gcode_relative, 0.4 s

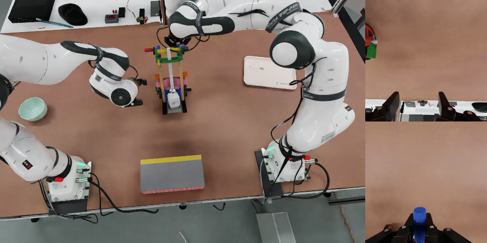R 534 -51 220, 6 -2 -100, 5 -100 2, 20. L 404 187 152, 71 2 -70, -4 100 -1, 62. Camera -264 -18 1050, 42 -2 -91, -8 -100 -1

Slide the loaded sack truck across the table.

T1 G91 G1 X-45.4 Y-1.3 Z0.0 A0.1 B0.2 C-0.5 S0.4
